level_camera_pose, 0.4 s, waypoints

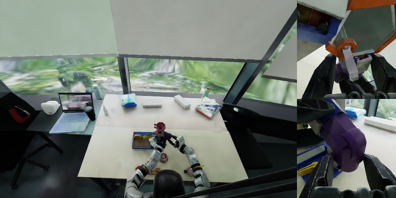R 163 909 485, -68 14 72, 72 -2 69, 36. L 122 871 485, 44 -3 90, 48 -84 -27, 40. Camera 1016, 0 71 70, 100 0 0
R541727371432514572572498569036 L530718371544497590548416473040

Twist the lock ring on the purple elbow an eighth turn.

R540726371430512571571497570000 L530717371530523593549413506000
